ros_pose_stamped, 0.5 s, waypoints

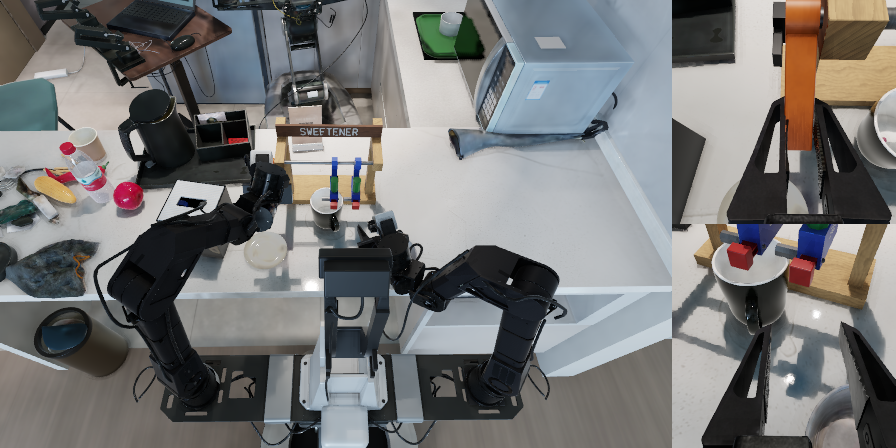R 314 -58 151, 90 32 -31, 34 -94 0, 37. L 403 170 205, 86 1 -50, 1 -100 0, 14. Camera -172 32 904, 55 -2 -84, -1 -100 1
right_pose: {position: {x: 0.3138, y: -0.0576, z: 0.1510}, orientation: {x: -0.797, y: -0.137, z: -0.579, w: 0.102}}
right_gripper: {position: 0.0372}
left_pose: {position: {x: 0.4033, y: 0.1704, z: 0.2049}, orientation: {x: -0.867, y: -0.006, z: -0.498, w: 0.003}}
left_gripper: {position: 0.0144}

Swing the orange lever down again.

right_pose: {position: {x: 0.3137, y: -0.0573, z: 0.1510}, orientation: {x: -0.797, y: -0.137, z: -0.580, w: 0.102}}
right_gripper: {position: 0.0376}
left_pose: {position: {x: 0.4305, y: 0.1698, z: 0.1828}, orientation: {x: -0.779, y: -0.003, z: -0.627, w: 0.001}}
left_gripper: {position: 0.0104}
